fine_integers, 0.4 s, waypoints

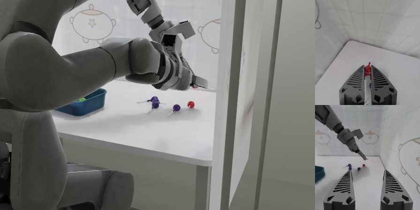R 350 -262 166, 92 0 -38, -1 -100 -1, 119. L 578 -239 105, 19 -52 -83, -95 -30 -4, 22. Camera -625 -529 454, 89 32 -33, 34 -94 0
35005,-26236,16559,-26126,146,-17433,11934,57810,-23858,10478,21982,-16361,6918,2239

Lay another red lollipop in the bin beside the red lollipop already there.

35004,-26236,16559,-26126,146,-17433,11921,58003,-23789,10691,21968,-16435,7085,1362
